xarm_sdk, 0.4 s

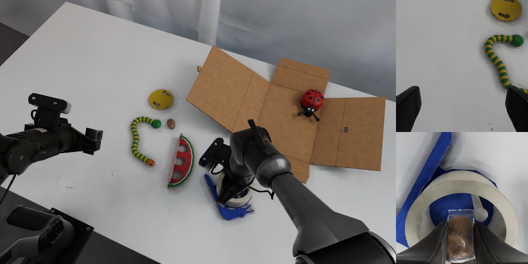R 281 -40 47, 0 0 -100, 98 -21 0, 22. L 217 334 152, 63 11 -77, 16 -99 0, 81. Camera 26 -50 732, 45 20 -87, 41 -91 0
right.set_servo_cartesian([281.1, -39.5, 47.3, -179.7, 0.0, 77.7])
right.set_gripper_position(184)
left.set_servo_cartesian([216.7, 334.4, 152.4, -179.7, -40.0, 9.0])
left.set_gripper_position(688)

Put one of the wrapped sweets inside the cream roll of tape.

right.set_servo_cartesian([281.9, -41.6, 43.2, -179.8, 0.6, 77.7])
right.set_gripper_position(312)
left.set_servo_cartesian([216.7, 334.5, 152.4, -179.5, -40.0, 8.9])
left.set_gripper_position(696)
